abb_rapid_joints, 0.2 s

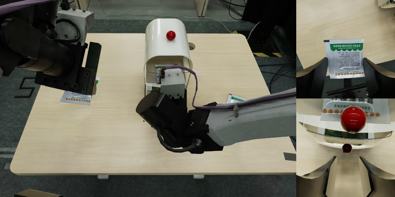R joints 64 117 66 5 53 36, 308 42 46, 90 2 -44, 6 -100 7, 39. L joints -10 65 65 -55 3 4, 258 256 205, 55 -15 -82, -26 -96 0, 65. Camera -42 107 567, 59 -1 -81, -1 -100 1
T_ROB_R: MoveAbsJ [64.2,117.3,65.7,4.9,53.2,35.8], vmax, fine, tool0;
T_ROB_R: g_MoveTo 39.5;
T_ROB_L: MoveAbsJ [-10.5,64.9,65.2,-55.4,2.8,3.9], vmax, fine, tool0;
T_ROB_L: g_MoveTo 65.4;

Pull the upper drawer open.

T_ROB_R: MoveAbsJ [66.8,108.9,70.2,-12.2,52.8,42.9], vmax, fine, tool0;
T_ROB_R: g_MoveTo 38.8;
T_ROB_L: g_MoveTo 59.6;
